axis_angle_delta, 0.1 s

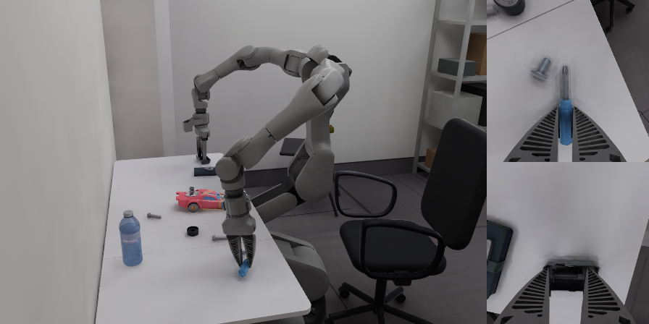R 476 -488 35, 1 0 -100, 32 -95 0, 63. L 352 550 31, -13 5 -99, -93 34 14, 22. Camera 485 1786 829, -10 -93 -34, -99 10 0

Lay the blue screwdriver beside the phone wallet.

right position: -0.2 -0.3 1.6; rotation: -0.83 0.46 -0.30 0.4; gripper: 6.3
left position: 0.2 -0.1 1.5; rotation: -0.67 -0.73 -0.12 0.2; gripper: 1.4
